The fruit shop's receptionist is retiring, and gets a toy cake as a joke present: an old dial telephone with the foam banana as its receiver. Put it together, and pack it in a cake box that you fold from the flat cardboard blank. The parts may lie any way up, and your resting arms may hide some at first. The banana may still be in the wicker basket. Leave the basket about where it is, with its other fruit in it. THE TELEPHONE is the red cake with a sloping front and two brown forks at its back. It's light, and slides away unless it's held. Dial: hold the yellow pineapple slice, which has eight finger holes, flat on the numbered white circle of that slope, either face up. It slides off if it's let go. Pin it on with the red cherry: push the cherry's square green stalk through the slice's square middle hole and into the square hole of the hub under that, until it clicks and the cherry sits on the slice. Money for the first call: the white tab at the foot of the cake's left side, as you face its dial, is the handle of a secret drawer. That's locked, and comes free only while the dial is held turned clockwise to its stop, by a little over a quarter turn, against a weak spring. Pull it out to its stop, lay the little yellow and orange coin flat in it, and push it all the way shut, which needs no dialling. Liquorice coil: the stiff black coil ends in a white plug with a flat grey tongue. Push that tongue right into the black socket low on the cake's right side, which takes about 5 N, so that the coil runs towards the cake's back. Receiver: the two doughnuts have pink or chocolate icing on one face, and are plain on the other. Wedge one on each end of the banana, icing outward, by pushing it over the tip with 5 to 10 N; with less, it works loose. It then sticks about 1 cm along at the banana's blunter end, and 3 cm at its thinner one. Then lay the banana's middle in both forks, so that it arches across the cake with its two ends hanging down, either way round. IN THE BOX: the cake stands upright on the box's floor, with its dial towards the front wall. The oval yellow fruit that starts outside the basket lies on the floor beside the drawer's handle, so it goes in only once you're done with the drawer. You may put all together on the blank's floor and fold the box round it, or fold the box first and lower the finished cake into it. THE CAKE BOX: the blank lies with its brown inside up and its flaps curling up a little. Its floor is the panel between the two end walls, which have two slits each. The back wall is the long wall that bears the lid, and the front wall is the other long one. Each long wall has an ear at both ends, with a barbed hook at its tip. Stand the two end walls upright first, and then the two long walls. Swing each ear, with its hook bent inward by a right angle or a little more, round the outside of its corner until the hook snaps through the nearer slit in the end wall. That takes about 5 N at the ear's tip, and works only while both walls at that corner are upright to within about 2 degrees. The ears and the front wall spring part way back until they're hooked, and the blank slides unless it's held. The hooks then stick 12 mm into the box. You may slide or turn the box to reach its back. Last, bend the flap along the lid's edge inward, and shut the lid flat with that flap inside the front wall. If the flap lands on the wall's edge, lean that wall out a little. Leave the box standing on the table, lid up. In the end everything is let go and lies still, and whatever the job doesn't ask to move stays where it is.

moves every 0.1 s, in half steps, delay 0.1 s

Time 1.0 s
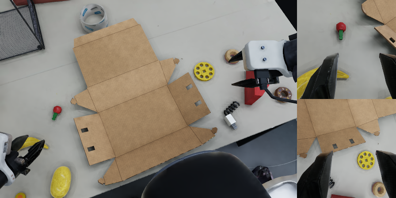C569 R544617311444581515492476597044e593597265 L434649283525565571597488477042e444622212

R560548551545478451500 L499532532486504514500
R562554550540474451500 L501530530486504514500
R565558549540472451500e504500489 L504530534486504514500
R564558540536470450500e505500487 L504528534486504514500
R560552534536468450500 L503524536486504514500
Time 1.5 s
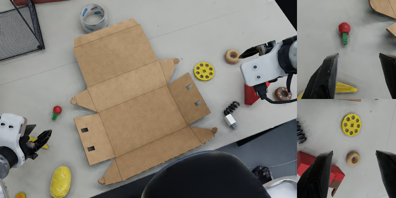C569 R557629320471590533462457582044e594598264 L435655291521574564596495473042e443622221

R551538528538466452500 L502520533484502513500
R553540518534468451500 L500518532482502512500
R547528507535466449500 L499516530483500511500
R538514502535464447500 L498512527483500511500
R529502496535464447500 L497510525482498508500
